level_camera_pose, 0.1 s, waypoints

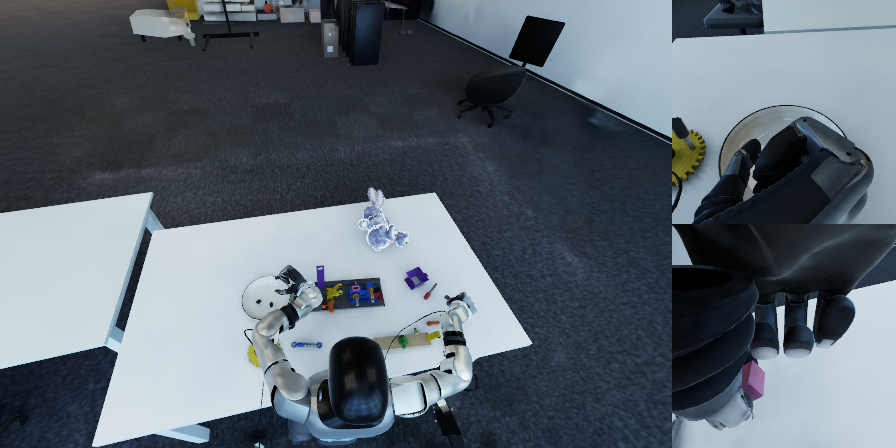R 447 970 477, -27 84 46, -87 -1 -49, 19, tips 7 -81 133, 6 -112 132, 13 -77 86, 27 -80 86, 39 -82 70. L -195 894 499, -90 41 -14, -14 2 99, 43, tips 6 65 137, 2 121 135, 10 78 86, 25 81 82, 38 84 71. Camera 1011, 1 75 66, 100 -2 0
R612743369473584546413499451019t500500500i500500500m500500500r500500500l500500500 L451723375410541486486502599043t500500500i500500500m500500500r500500500l500500500

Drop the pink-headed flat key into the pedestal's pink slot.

R612742370473584546413499450000 L451724375410541486486502599045
